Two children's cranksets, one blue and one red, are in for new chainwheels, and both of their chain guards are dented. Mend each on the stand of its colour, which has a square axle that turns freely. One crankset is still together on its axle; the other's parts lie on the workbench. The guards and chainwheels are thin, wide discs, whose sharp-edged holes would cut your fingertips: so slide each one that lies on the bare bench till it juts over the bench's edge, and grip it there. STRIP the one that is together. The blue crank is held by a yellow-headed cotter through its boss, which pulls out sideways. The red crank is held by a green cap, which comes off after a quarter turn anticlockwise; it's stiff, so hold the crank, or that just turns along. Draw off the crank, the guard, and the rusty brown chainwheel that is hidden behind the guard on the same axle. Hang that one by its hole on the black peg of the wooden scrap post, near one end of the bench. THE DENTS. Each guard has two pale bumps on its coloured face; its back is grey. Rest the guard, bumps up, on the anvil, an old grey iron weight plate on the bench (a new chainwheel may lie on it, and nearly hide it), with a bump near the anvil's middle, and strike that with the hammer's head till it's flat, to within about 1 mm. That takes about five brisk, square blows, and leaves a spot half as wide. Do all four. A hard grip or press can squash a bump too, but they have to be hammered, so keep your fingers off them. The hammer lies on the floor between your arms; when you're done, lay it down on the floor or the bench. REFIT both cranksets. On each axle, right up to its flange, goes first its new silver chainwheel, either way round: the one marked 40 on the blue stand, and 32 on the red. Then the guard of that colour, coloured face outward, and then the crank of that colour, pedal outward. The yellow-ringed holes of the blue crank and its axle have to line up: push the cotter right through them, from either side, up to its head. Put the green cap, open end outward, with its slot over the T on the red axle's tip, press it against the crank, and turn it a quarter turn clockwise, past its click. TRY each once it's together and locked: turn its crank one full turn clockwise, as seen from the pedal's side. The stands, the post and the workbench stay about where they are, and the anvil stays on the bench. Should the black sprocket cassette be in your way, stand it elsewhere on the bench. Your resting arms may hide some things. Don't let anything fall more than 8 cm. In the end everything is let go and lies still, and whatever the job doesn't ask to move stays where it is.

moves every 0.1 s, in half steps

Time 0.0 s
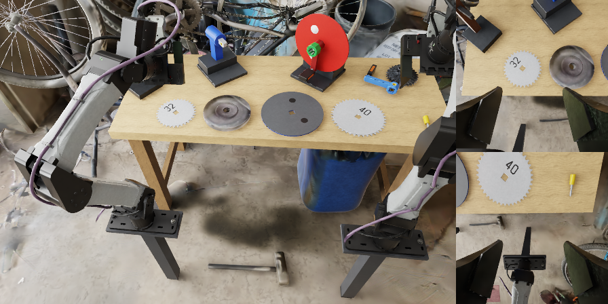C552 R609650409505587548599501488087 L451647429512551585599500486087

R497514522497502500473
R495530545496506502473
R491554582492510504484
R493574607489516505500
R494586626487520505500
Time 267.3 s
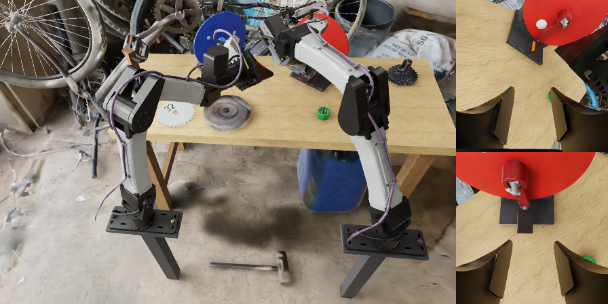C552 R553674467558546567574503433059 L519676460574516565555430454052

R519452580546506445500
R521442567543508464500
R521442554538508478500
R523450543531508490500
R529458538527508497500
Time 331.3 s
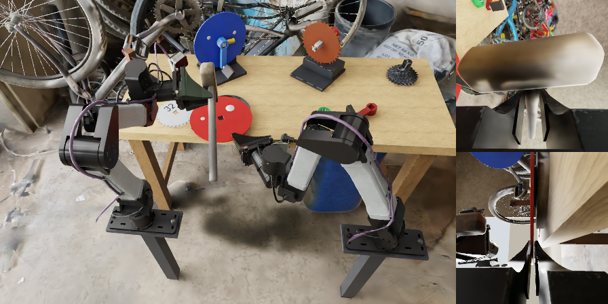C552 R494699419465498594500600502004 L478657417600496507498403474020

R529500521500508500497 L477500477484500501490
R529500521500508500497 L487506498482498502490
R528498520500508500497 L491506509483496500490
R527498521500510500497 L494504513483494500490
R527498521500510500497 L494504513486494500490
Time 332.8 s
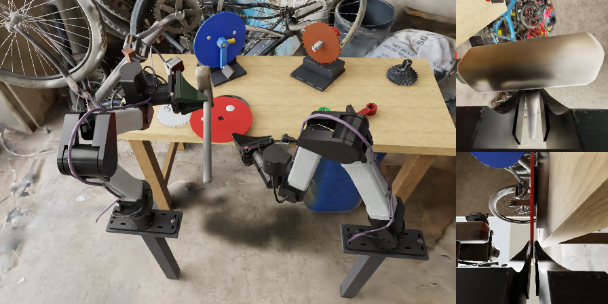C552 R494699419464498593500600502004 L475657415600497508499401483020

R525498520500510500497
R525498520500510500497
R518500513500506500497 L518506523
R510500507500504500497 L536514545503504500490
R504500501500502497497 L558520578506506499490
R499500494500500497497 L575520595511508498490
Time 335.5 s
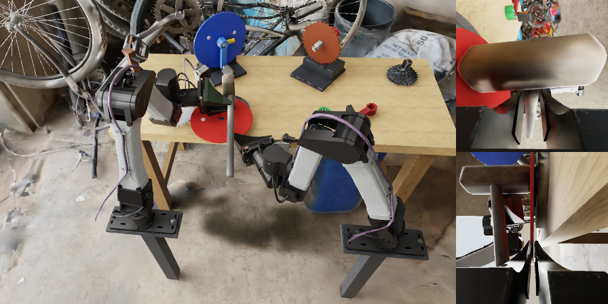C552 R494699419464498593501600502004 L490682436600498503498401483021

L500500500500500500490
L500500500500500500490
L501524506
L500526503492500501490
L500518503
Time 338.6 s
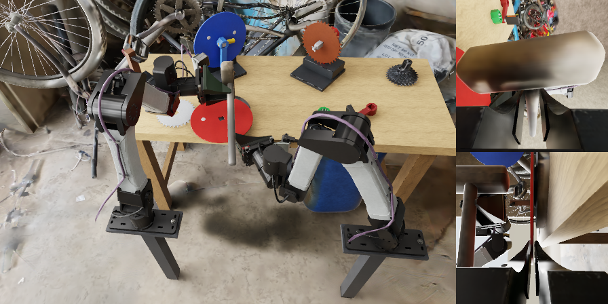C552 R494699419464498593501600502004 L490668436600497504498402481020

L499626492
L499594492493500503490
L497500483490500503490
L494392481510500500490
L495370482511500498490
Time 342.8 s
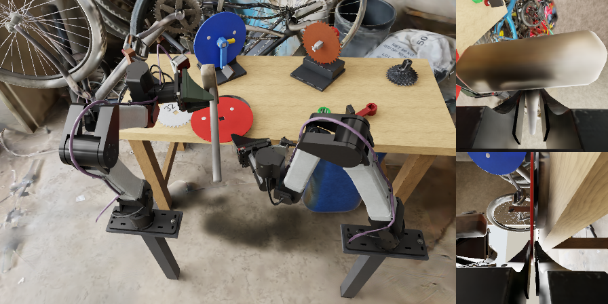C552 R493698418474500597502600501004 L478658415600496506498403475020

R505482513502528504497 L461498441486504502490
R505488513503528507497 L478506472483502503490
R502492514503528507497 L489512495482500502490
R499500512503520507497 L497512508482498502490
R500504510503516507497 L498514513482496502490
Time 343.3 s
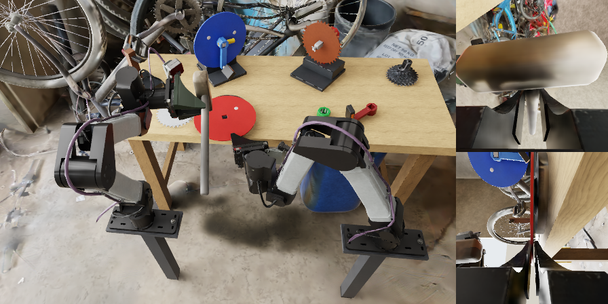C552 R493698418487500599503600501004 L474656407600497502498403475020

R505504511502510504497 L498514513483496500490
R505502511502508504497 L498512513486496500490
R506502512502508504497 L499510512487496501490
R506502512502508504497 L501508513494496501490
R506502512502508504497 L502504511
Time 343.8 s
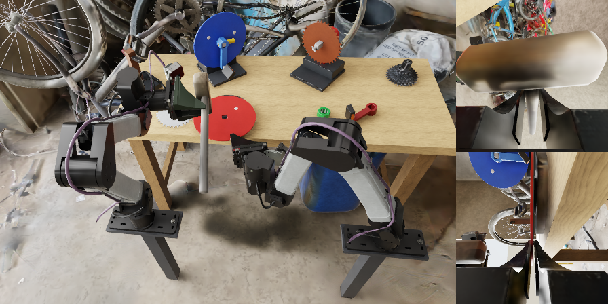C552 R493699418488499599501600501004 L474658408600498503498402483020

R506500512500508503497 L500502510
R507500510502506501497 L500500510
R506500509 L500498507
R504500508 L501496506
R503500507 L500494503
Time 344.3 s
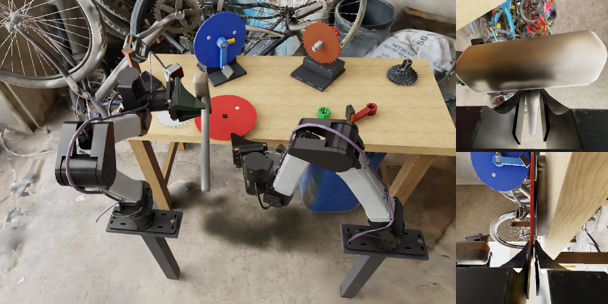C552 R493699419490498600500600502004 L474659409600498505499401483020

R504500505 L502494501
R502498504 L500494500
R502500504 L500492500
R502498504 L500494500
L501496498
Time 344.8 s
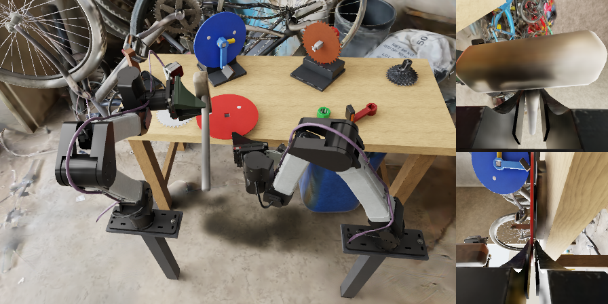C552 R495699420492498600501600502004 L474658409600498505499402482020

R494498498
R492500494
R492500494
R492498494
R492498494
R493498495
R493500495
R493500495
R493500495
R493500495
R493500495500496500519
R493500495500496500519
R493498495500496500516
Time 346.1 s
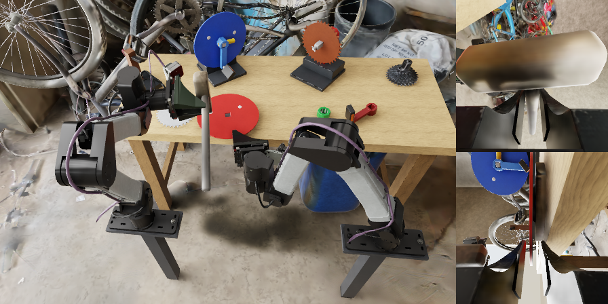C552 R495699420493498600502600502021 L474658409600498505499402482020

R495496497
R495496497
R495496497
R496494478
R498494457
R501490447
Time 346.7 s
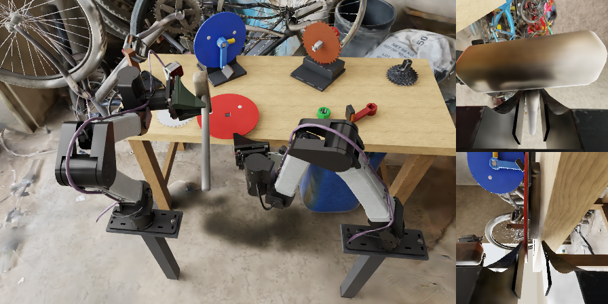C552 R495702417491500600505600500022 L474658409600498505499402482020

R498480440501500508500
R503470461504504512500
R507462483504508515500
R510458497506508516500
R508456499506508516500
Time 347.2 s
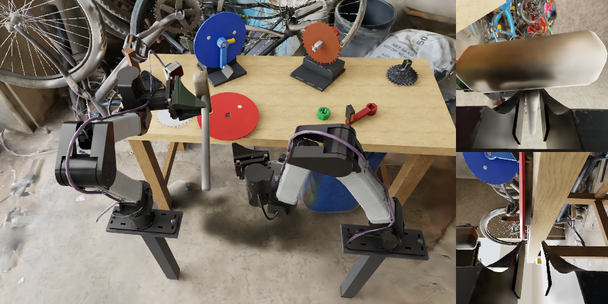C552 R494704411489501599508600500022 L474658409600498505499402482020

R507458497506506516500
R507460497504506515500
R504462498504504512500
R501470496502502511500
R500486497501500506500
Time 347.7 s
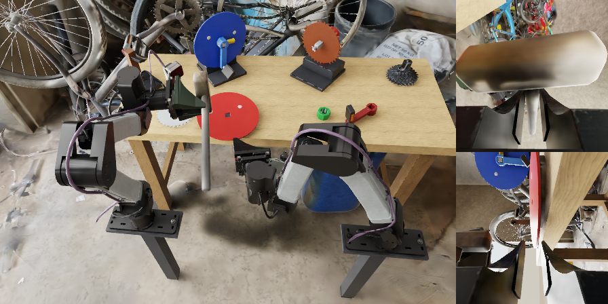C552 R495698411492498600502600502022 L474658409600498505499402482020

hold
R498504499
R498504499
R498504499
R498506499
R498504499
R498504499
R498504499
R500506500
R500504500
R500504500
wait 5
R522488493501498491522 L521514488512508504490
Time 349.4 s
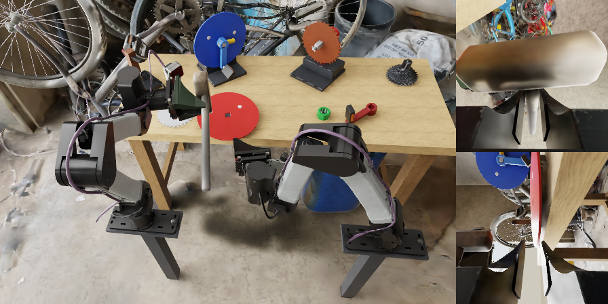C552 R496699411492499600502600501026 L474658409600498505499402481020

R544472487503494482522 L543530477524518505490
R578442494510488468514 L575550460538528512490
R594410505514482459500 L594566454552534517490
R607402536523478447500 L600582453559536524490
R611404561526476440500 L599602450561536531490
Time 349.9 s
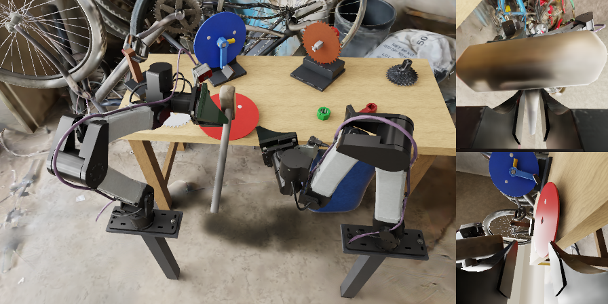C552 R516686412487496599521598507044 L491665399598507484498412452020

R603426576528470429500 L587622439559536542490
R593442576528464419500 L576630427561538546490
R583454573524458414500 L553640425559540552490
R575460570524454411500 L536644428560540554490
R572464568521452412500 L520658443554538558490
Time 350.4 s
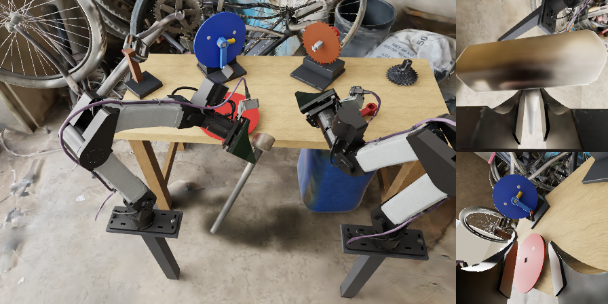C552 R546672432477490597557579522044 L507691384584546470506438422020

R568454570521450415500 L511666454552538561490
R572454571525448420500 L508674469546534560490
R579458568530446423500 L509676477541532556490
R586484573532448427500 L513674485534530546490
R589512575531448429500 L521674488529528538490
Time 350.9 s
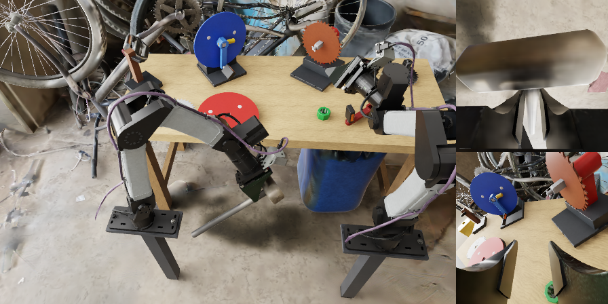C552 R569666450456494590578547541044 L508727375549582472508464407020

R588520580536448432500 L530670489526526528490
R589516582541448436500 L537668489524524522490
R561506580544452441500 L540668484522520518490
R536500574544456445500 L537670482520518517490
R501498554536464459500 L529674476519516518490
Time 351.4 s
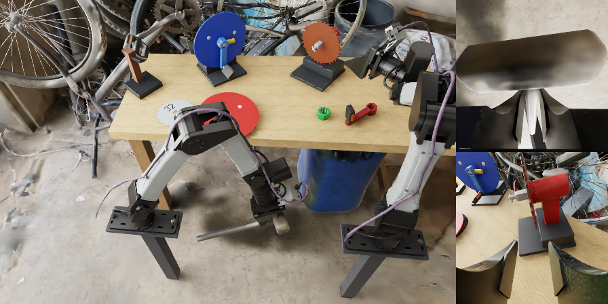C552 R585670468435497576575513565044 L514762372530593480501479402020

R486498541526472470500 L521676473518514520490
R479504529518482481500 L511678471515512523490
R474504530511488488500 L505678469516512526490
R478504524509492491500 L493680468515510528490
R489504519507496493500 L484680467515508530490
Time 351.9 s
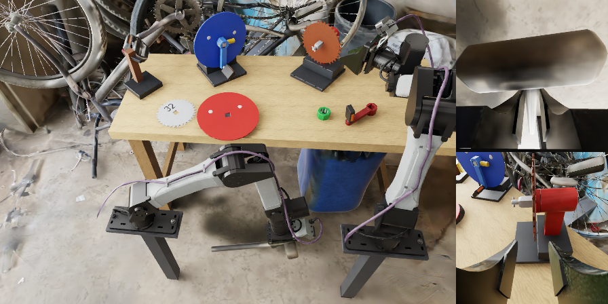C552 R581670472428498569569502572044 L525797368522597489492491401020

R501504516506498495500 L467676467516506536490
R506504516506498495500 L451670468518504540490
R506504516506498495500 L430646475516502543490
R506504516506498495500 L413624480515502545490
R503504510505498496500 L404594491510498544490
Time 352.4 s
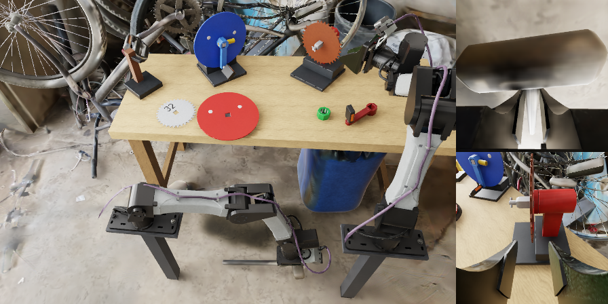C552 R581670473428498569569500572044 L532826362518598497488499401020

R502502504 L405576499507498539490
L407558503505498535490
R502494501 L408552501504498532490
R502494501 L408544501502498531490
L407538500502498531490
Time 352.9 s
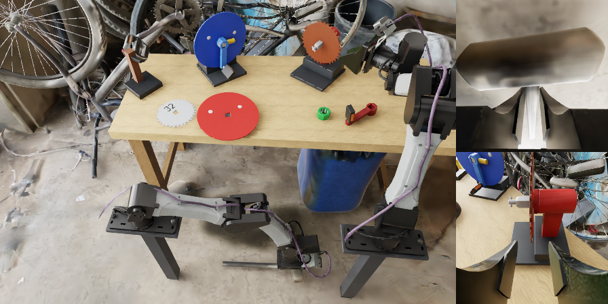C552 R581670474427498568569499573044 L532833362516599499488500401020

L407532500502498531490
L407528500502498531490
L410528500502498531490
L410526500504498530490
L417522500502500528490
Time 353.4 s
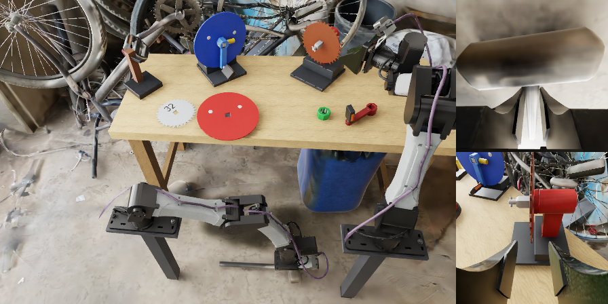C552 R581670474427498568568499573044 L528835362512599499489501401020

L431514498501500523490
L450506499502500518490
L467500499501500513490
L482498497500500507490
L485498497500502507490
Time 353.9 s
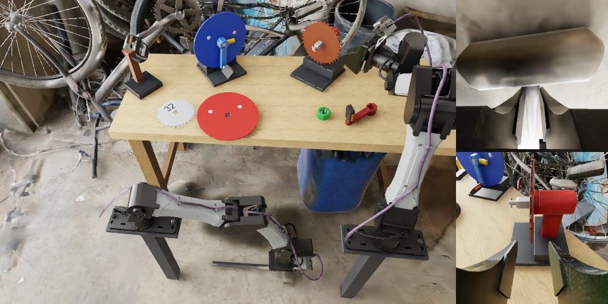C552 R581670474427497568568498573044 L523837362505600500490500401020

L487498498500502507490
L487498498500502507490
R499510504494496501500 L487498498501502506530
R497518510490492503500 L493498500500502503530
R498518516490490503500 L502500501498502499526
R498518516489490505500 L513502502499500494500
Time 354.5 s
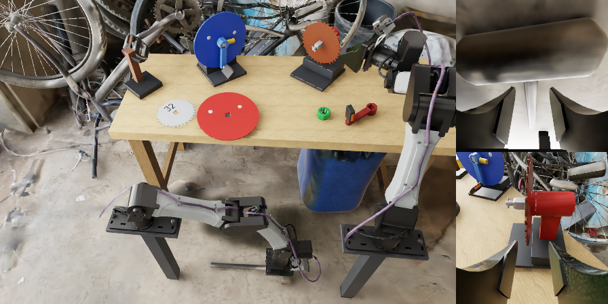C552 R581671476425497566566497575044 L519836362499600500489500401049

R494512513489492505500 L516502502499500492500
R487508511489492505500 L516502502499500492500
R480506511490494503500 L516502502499500492500
R476506513492496504500 L523500502499500492500
R469504510493496503500 L525470503500500490500
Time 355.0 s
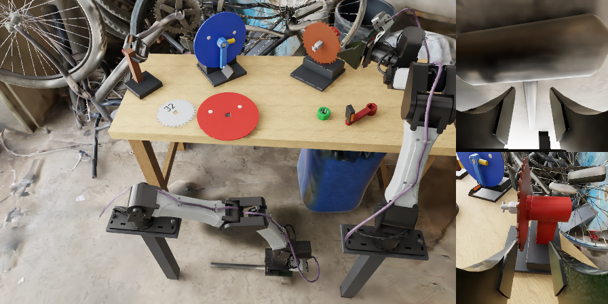C552 R580670479423497564564496577044 L518837362499600500489500401049

R461500507493494503500 L522442501500500493500
R470500504493496503500 L524412505499496492500
R483502503493498503500 L550394509500492483500
R492510501490500503500 L557370516499478470500
R494512501490500503500 L549356520497464463500
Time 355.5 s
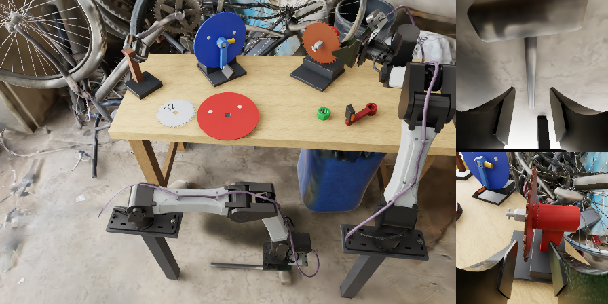C552 R576668480421496562562495579044 L515819362500600500492500400049

R494512501490500503500 L538342529496448458500
R494512501490500503500 L546336535496440450500
R494510501490500503500 L549330535494436447500
R494508501493502503500 L551328531493436444500
R497504500 L547326531492434443500
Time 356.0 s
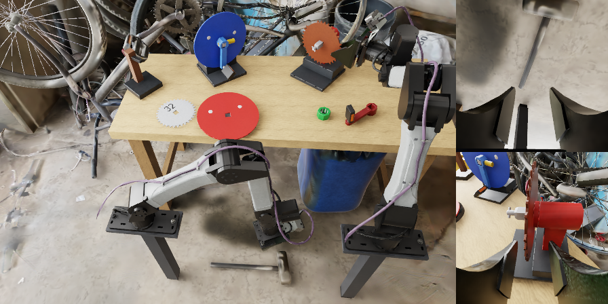C552 R576670480421497561561499579044 L514785369521598503525498403049

L541324532492434443500
L535324534492434443500
L532322538493434441500
L527322541492432438500
L520320544493430437500
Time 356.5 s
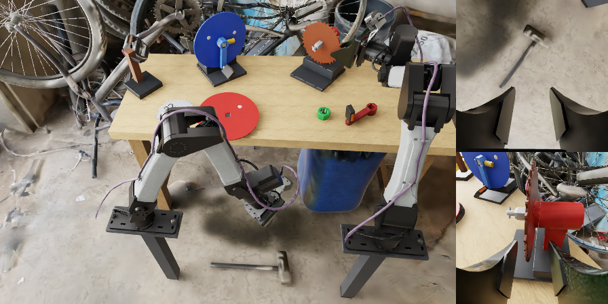C552 R575670480421498562562500579044 L515750374548587513555481419049

L516322553492430435500
L513320561490428431500
L509324570488428430500
L506330575488430428500
L502336580486432426500
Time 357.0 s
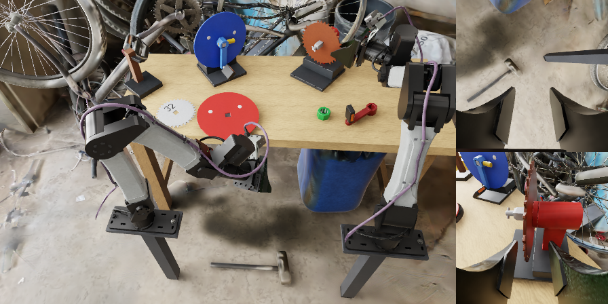C552 R576670480422498562562500578044 L514716385569564533570452447049

L497342584484436425500
L494344589484438422500
L493342590485438421500
L493340590487440418500
L491338589488442416500
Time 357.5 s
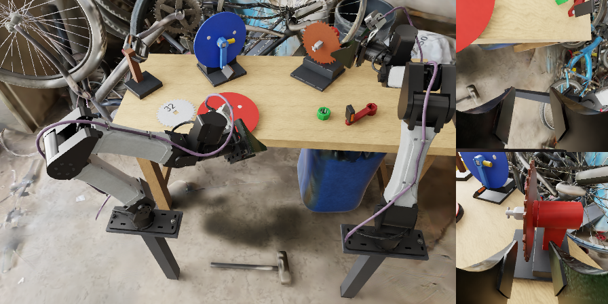C552 R576670480422498562562500578044 L510690400573538557558422477049

L486338593490442414500
L481334592491444413500
L481334589494446412500
L480326587496448412500
L484334574501456420500
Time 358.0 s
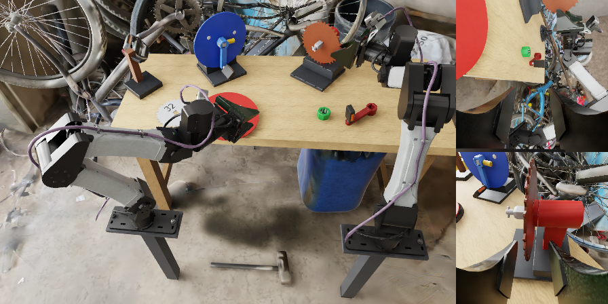C552 R576670480422498562562500578044 L506671415561517577529404498049

L487344564503462426500
L489384544505474445500
L492414531504482459500
L497436522505490472500
L499442519506492475500
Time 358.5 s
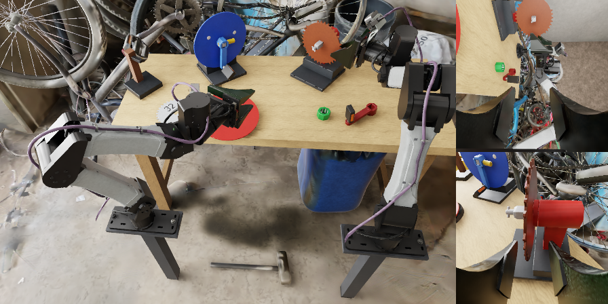C552 R576670480422498562562500578044 L504661419554507584511401501049

L501444516506494477500
L501444516508494479500
L501450513507496480500
L500464507505498486500
L500480503503500492500
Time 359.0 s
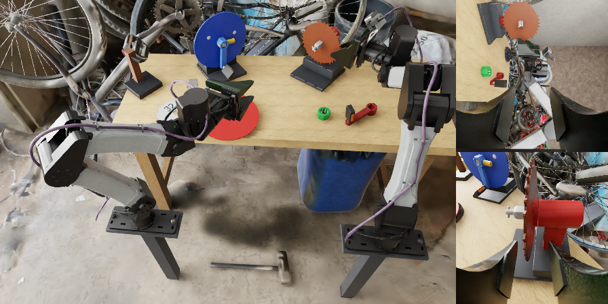C552 R576670480422498562562500578044 L504655422552500585502400499049

L500492500
hold
hold
L501504498
L501504498
L501504498
L501504498
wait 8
R500498497498502499500
R499496494496504499500
R496496495498506499500
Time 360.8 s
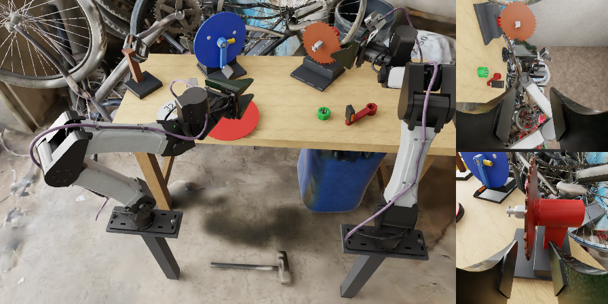C552 R576671480422498563563501578044 L504654422552499586501400498049

R497494498500506497500
R497496500500504497460
R496500502500502497460
R494502501498502499474
R496502502
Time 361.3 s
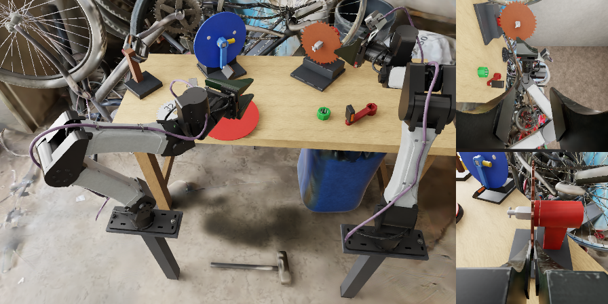C552 R576670479423498564564500577003 L504654422552499586501400498049

R496502502
R496502502
R485492490501508498498
R476482475507514497498
R469486471505518496498
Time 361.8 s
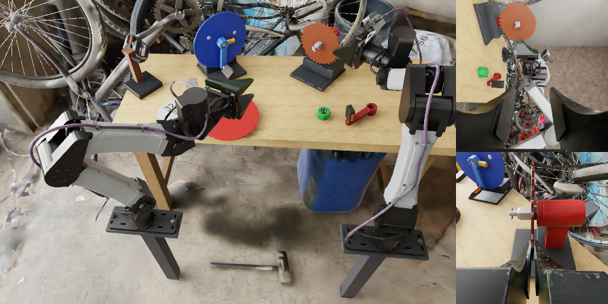C552 R574669477427499568568500573003 L504654422552499586501400498049

R467490474505518496498
R473490479504506498498
R473492479504492501498
R472492478503480502498
R468492472502474501498
